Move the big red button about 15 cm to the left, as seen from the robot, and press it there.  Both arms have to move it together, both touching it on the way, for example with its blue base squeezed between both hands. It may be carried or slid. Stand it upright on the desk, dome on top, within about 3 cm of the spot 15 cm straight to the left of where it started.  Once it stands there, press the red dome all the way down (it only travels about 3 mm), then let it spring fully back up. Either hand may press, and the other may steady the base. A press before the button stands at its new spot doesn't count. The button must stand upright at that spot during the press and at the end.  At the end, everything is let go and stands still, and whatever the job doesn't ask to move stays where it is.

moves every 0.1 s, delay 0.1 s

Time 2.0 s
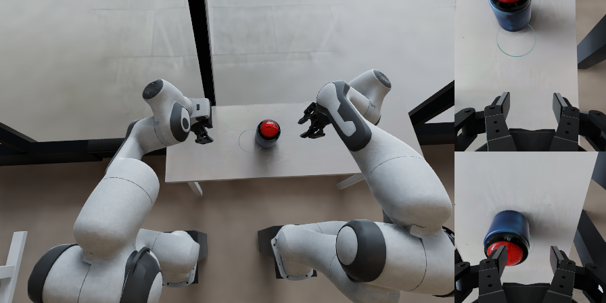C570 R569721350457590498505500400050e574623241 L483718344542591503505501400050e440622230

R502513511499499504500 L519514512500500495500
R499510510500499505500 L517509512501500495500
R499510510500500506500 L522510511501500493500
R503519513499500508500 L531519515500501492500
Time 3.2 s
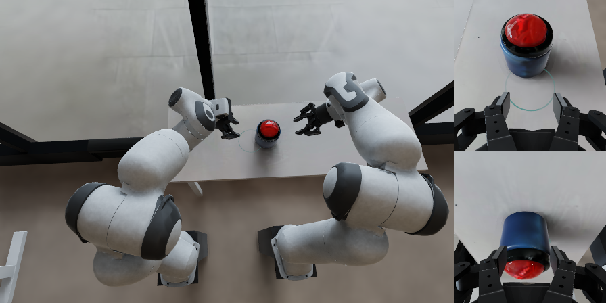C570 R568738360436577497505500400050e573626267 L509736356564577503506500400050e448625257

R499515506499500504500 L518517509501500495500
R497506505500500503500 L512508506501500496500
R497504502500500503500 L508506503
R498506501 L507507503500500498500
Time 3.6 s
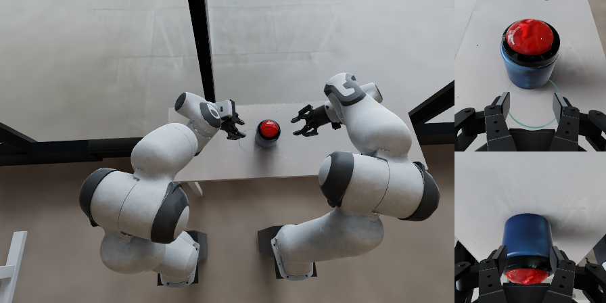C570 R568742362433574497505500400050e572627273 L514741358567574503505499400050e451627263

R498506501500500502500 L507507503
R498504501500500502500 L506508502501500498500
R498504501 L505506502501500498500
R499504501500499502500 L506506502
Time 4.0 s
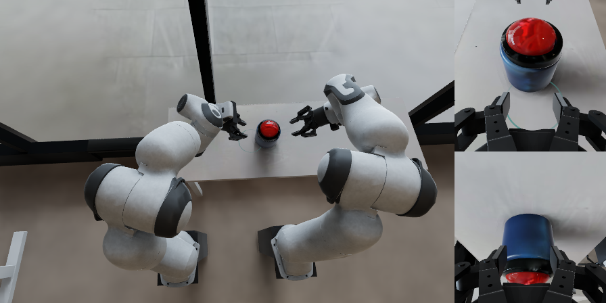C570 R567744362431572497505500400050e572628275 L516744359570572504505500400050e452628266

R498504502 L505506502500500498500
R499503502 L504504502
L502502501
hold
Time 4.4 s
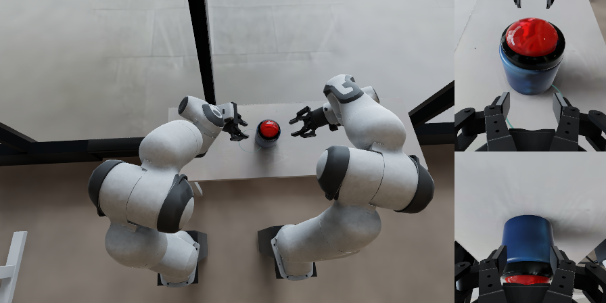C570 R567745362430571496506500400050e572629277 L517745359571571504505500400050e453629268

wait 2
R496514500 L506514501
R492528499 L510528501
R491535499 L512535502
R495520500 L508518502
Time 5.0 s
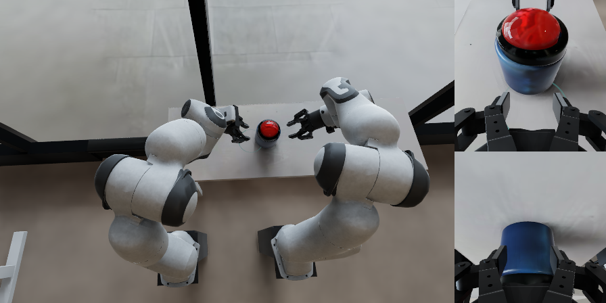C570 R565752362430571496506500400050e571630280 L520753359571571503505499400050e454630272

R493508501 L509507503
R489506500 L511507501
R486512498 L514513500
R489512499 L512511502
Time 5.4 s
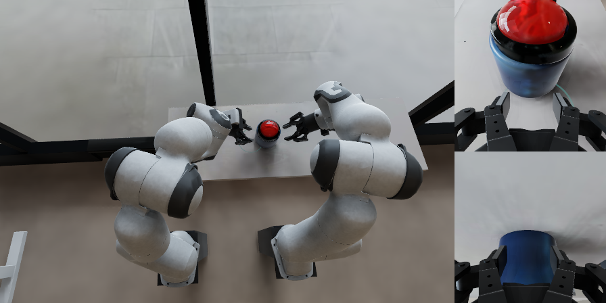C570 R560758362430571496506500400050e570632283 L525759359571571503505499400050e457633277

R494507500 L508506503
R496504500 L504504501
R495502499 L505503500
R493501499 L507500501
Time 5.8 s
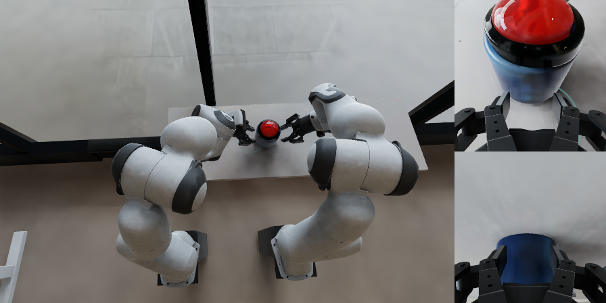C570 R558760362430571496506500400050e569632285 L527760360571570503505499400050e459635279

R495500500 L506499501
R495498499 L505500501
R494496499 L506498500
R493496499 L507498500
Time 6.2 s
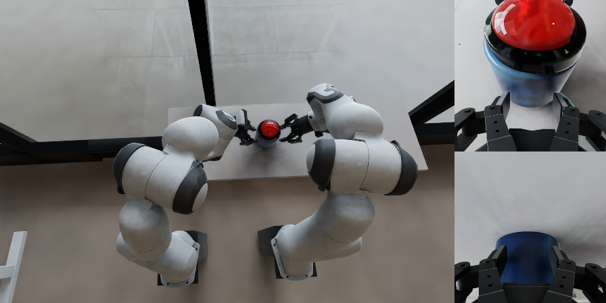C570 R557760362430572496506500400050e569632284 L528760360571571504506500400050e459635279

R493497498 L506498500
R493498497 L506498500
R493499497 L506498500
R493499497 L506498500
R493499497 L506498500
R493499497 L506498500
R493499497 L506498500
R493499497 L506498500
R488493497 L501493499
R483488496 L496488499
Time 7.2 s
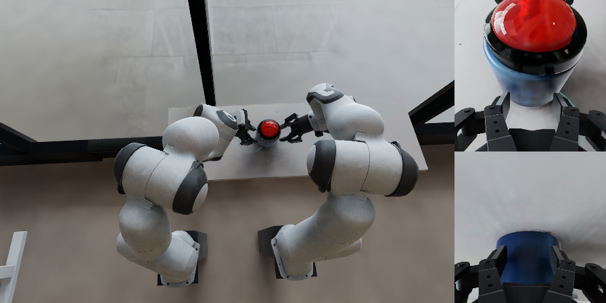C570 R557760362431572497505501400050e568632283 L528760360570571504506500400050e459635278

R470486495 L482485498
R461488494 L474486496
R467494494 L480492497
R468496495 L481494498
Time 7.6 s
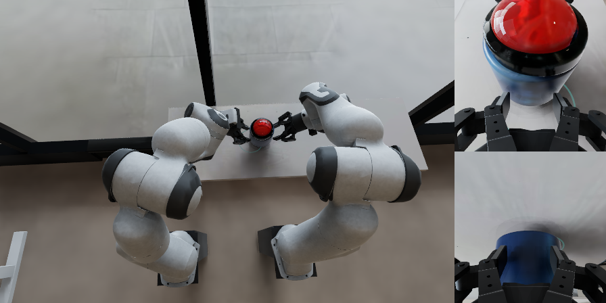C570 R545755362431572497506501400050e567630279 L517756360570571504506500400050e455632274

R467497495 L479495498
R467497495 L480495497
R465499495 L478496497
R469500495 L481498498
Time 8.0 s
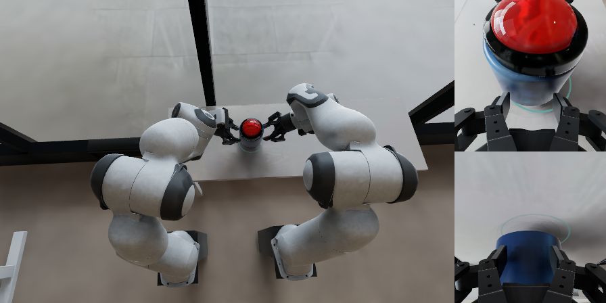C570 R536755361431572497506501400050e565629277 L508755359570571504506500400050e452630273

R469500495 L482499497
R471502495 L484500498
R478503496 L490501498
R479503496 L491501498
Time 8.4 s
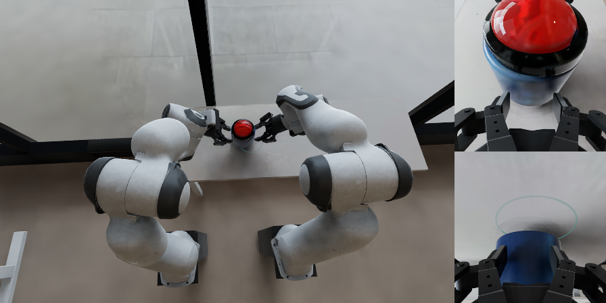C570 R526756360431572497505501400050e562629277 L498757358570571504506500400050e449630272

R479503497 L492501499
R483502497 L495500500
R487501497 L499499500
R488502497 L501501500
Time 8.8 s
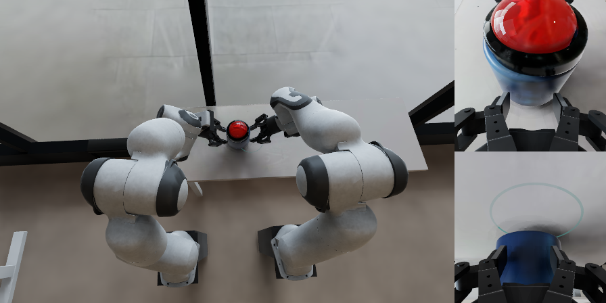C570 R522757360430572497505501400050e561629278 L494758358570571504506500400050e448630273

R489504497 L501502500
R488505497 L501504499
R488505498 L501503500
R490502499 L503501500
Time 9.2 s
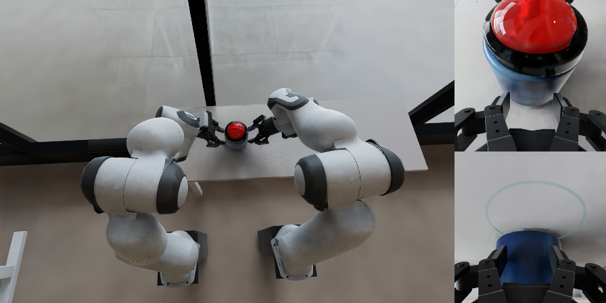C570 R520759360431572497505500400050e560630279 L492760358570571504506500400050e448630274

R491501498 L504500500
R493499498 L505500500
R493498498 L505500500
R493498498 L505500500
R493498498 L505500500
R493498498 L505500500
R493498498 L505500500
R493498498 L505500500
R503500498 L495501499500501502500
R513501499 L485502499499501505500
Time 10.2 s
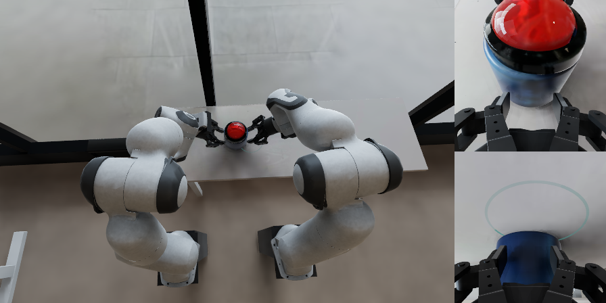C570 R519760360430572497505500400050e560630280 L491760358570571504506500400050e447630273

R527494501500500499535 L480489498499500511460
R535487502500500496535 L481474497499500514460
R524485500500500496532 L491472496499500511460
R523479498500499494523 L496470496498500512463
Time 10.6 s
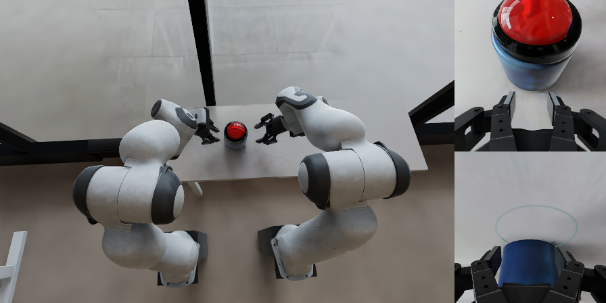C570 R530757361432574497505501400066e563629277 L485754358560580504505501400033e446627266

R530474499500499492514 L496466499498500515472
R537460502500500491506 L507450501499499518481
R533457500500500492500 L514450499498499517490
R521471498499500493500 L519468499498500516500
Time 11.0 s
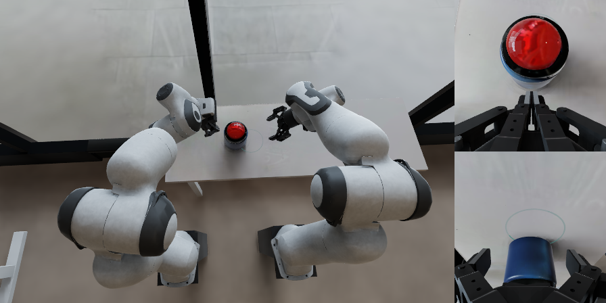C570 R544742361442581498506501400085e567625266 L487735357539592502505500400001e445624254

R513481499499500495500 L523477503498500514500
R509488499499500497500 L522482502499500511500
R506493500 L525491502499500512499
R502497498 L527500503499499513499
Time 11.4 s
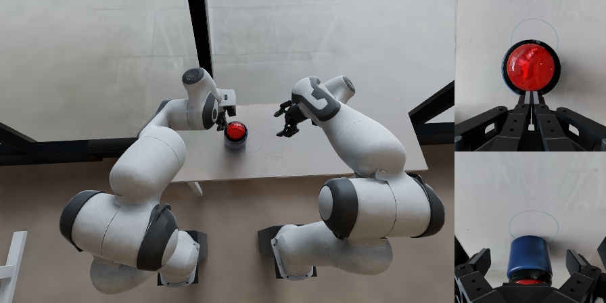C570 R548737362446584497505500400085e569624261 L495727358524597501505500400001e447623252

R500501498 L530505503499499512499
L519511503499499511499
L505514502499500511499
L503516502499500511499
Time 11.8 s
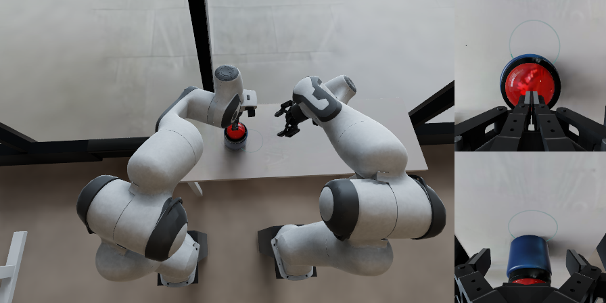C570 R548736361446584497505500400085e569624260 L505730358508600500505500400001e451625257

L505509502500500506499
L502506502
L497506500
L498508500
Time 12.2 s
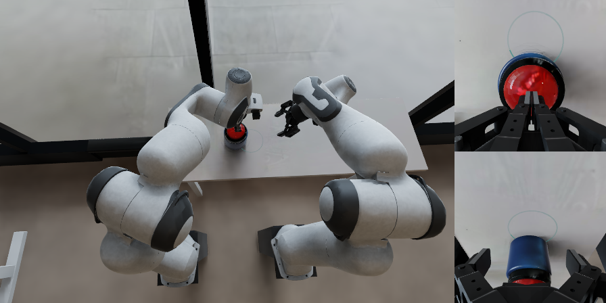C570 R548736361446584497505500400085e569624260 L505735359501600499505499400001e453626261

L501506500
L501504501
L501503500
L500504500
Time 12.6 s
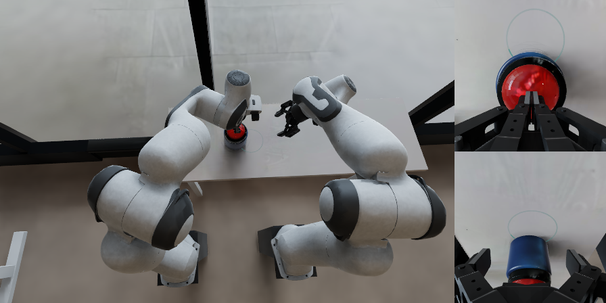C570 R548736361446584497505500400085e569624260 L506736358501600499505499400001e453626262

L500505500
L500505500
L500505500
L500507500
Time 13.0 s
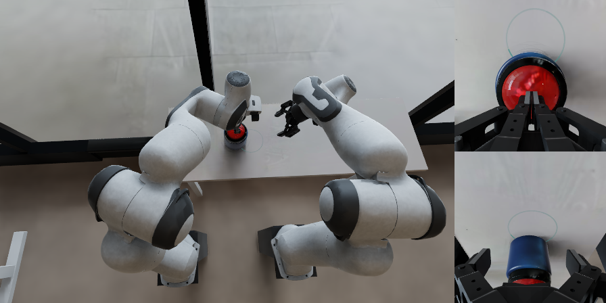C570 R548736361446584497505500400085e569624260 L506737358501600500505500400001e453626261

L500507500
L500507500
L500507500
L500507500
L500507500
L500507500
L500507500
L500507500
L500493500
L500479500
L497458499500500501540
L494447498500500501540
L489454498500500500540
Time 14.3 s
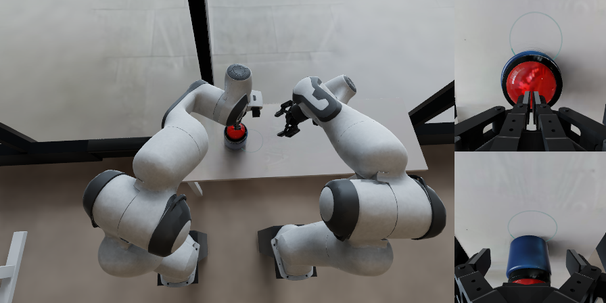C570 R548736361446584497505500400085e569624260 L505723358500600500505500400013e452625258

L486464499499500500540
L491483499499500500540
L498494500500500500540
L502503499500500500540
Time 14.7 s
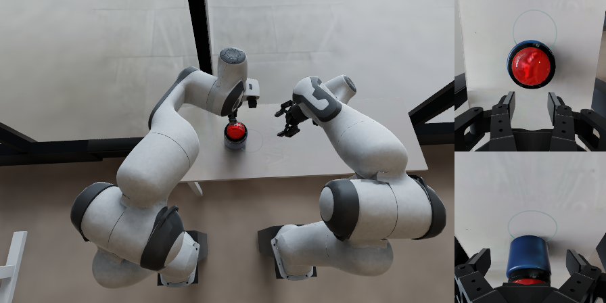C570 R548736361446584497505500400085e569624260 L501713358500600500505500400047e449624253

L501502500500499500538
L500499501500499500530
L500499500500500500521
L500500500500500500512
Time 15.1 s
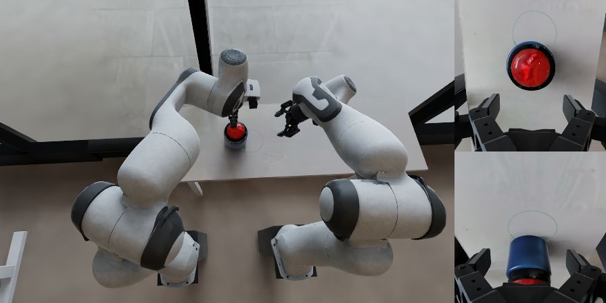C570 R548736361446584497505500400085e569624260 L501714358500600500505500400077e450624253

hold
hold
hold
hold
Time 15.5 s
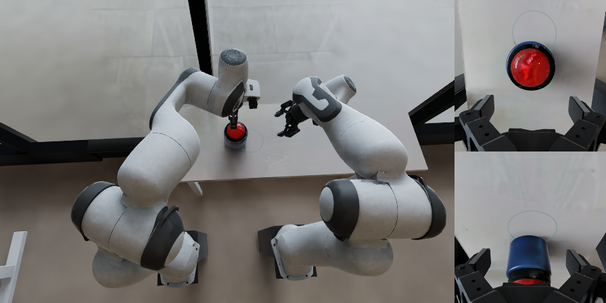C570 R548736361446584497505500400085e569624260 L501714358500600500505500400085e450624253

hold
hold
hold
hold
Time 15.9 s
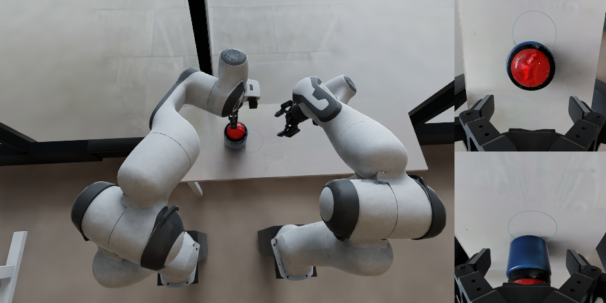C570 R548736361446584497505500400085e569624260 L501714358500600500505500400085e450624253

hold
hold
hold
hold
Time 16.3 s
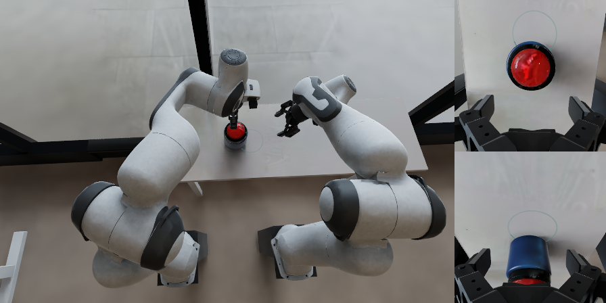C570 R548736361446584497505500400085e569624260 L501714358500600500505500400085e450624253

hold
hold
hold
hold
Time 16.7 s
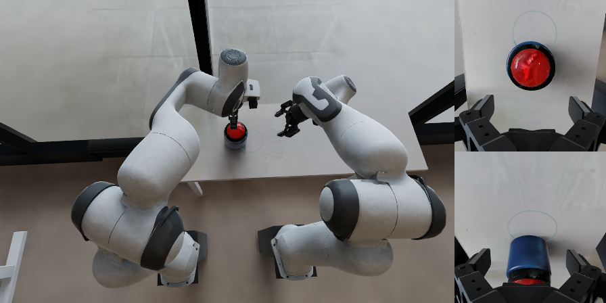C570 R548736361446584497505500400085e569624260 L501714358500600500505500400085e450624253

done
